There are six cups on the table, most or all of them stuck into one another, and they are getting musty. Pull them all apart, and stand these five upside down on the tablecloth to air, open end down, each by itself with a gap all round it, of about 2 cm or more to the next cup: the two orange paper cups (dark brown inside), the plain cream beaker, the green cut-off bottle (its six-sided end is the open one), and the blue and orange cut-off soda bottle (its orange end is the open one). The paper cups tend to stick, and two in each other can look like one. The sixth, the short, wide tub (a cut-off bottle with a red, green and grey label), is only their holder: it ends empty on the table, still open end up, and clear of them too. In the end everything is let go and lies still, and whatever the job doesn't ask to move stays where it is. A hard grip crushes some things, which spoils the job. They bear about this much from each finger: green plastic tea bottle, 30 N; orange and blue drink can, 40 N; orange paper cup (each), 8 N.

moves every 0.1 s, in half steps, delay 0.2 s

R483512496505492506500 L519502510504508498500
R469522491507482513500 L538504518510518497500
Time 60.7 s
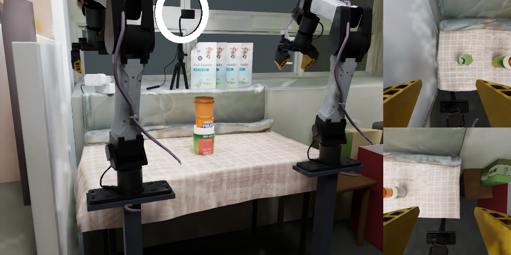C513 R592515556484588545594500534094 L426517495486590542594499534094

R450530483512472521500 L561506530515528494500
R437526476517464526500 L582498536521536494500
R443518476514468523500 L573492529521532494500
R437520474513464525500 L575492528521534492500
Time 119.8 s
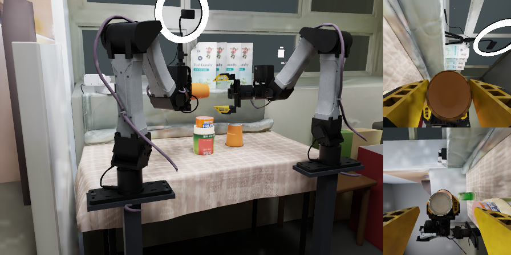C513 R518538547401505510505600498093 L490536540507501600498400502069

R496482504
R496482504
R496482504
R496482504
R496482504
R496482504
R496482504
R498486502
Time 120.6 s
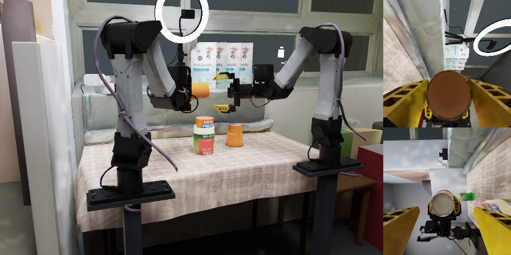C513 R518537547401504510504600498093 L490536540507501600498400502069

R500492500
R500496500
R500496500
R485496495500496500500
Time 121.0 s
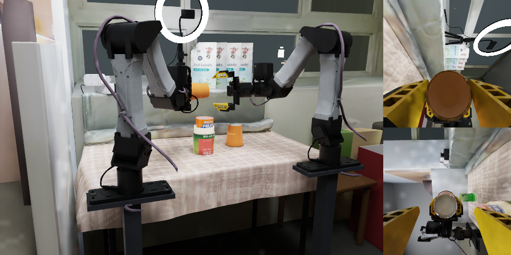C513 R517536548401503510503600499093 L490536540507501600498400502069

R473494491500494502500
R460496486500492502500
R461500488498494500500
R465498494500496502500
R472496497500498502500
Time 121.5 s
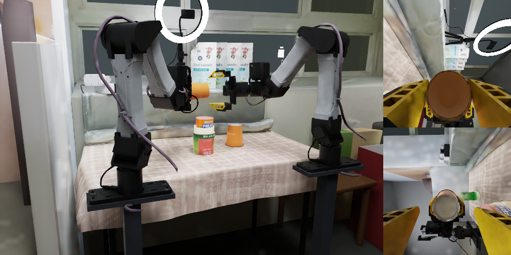C513 R513535546400503506503600499093 L490536540507501600498400502069

R482500500
R484498500500498502500
R484498500
R482498498
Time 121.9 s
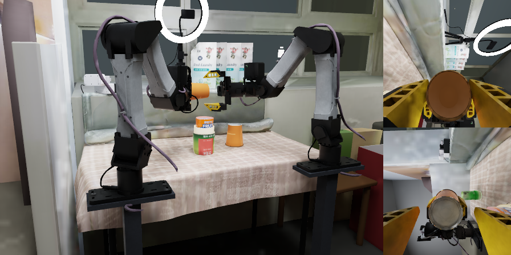C513 R509535544400503503503600498093 L490536540507501600498400502069

R481498496502498502500
R482496498
R488498499
R492498501
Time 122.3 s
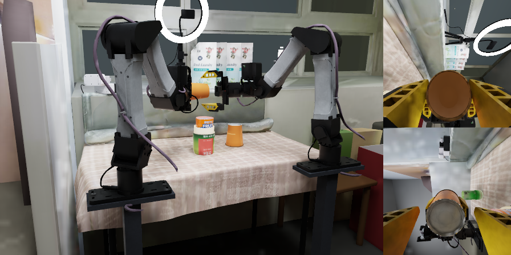C513 R506535544400503501503600498093 L490536540507501600498400502069

R496498502500500502475
R496498502500500502475
R496498502500500502487
hold
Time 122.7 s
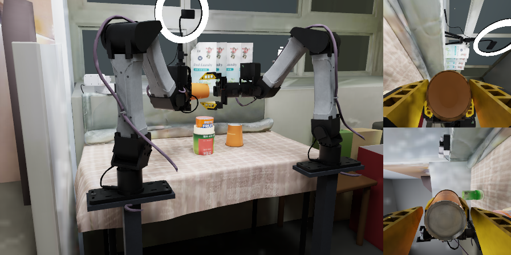C513 R505535544400503501503600498075 L490536540507501600498400502069

hold
hold
R498496500502500502489
R500498500502500500489
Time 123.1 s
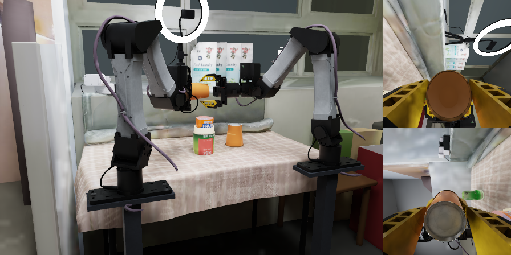C513 R505535544400502501502600498068 L490536540507501600498400502069

R500498500502500500495
hold
hold
hold
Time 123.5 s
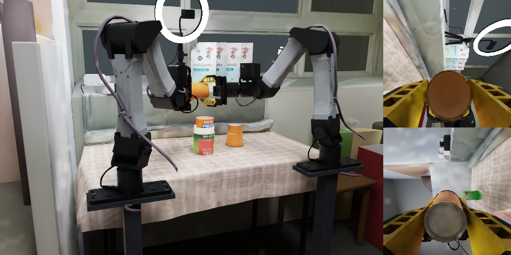C513 R505535544400502501502600498058 L490536540507501600498400501069

hold
hold
hold
hold
R500498500502500500508
R500498500502500500508
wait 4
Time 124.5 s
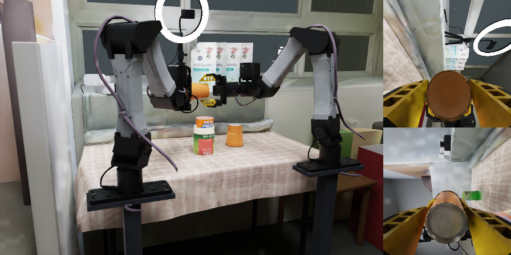C513 R505535544400502501502600499065 L490536540507501600498400501069

R500500498500500500490
R500500498500500500490
R500500498500500500494
hold
hold
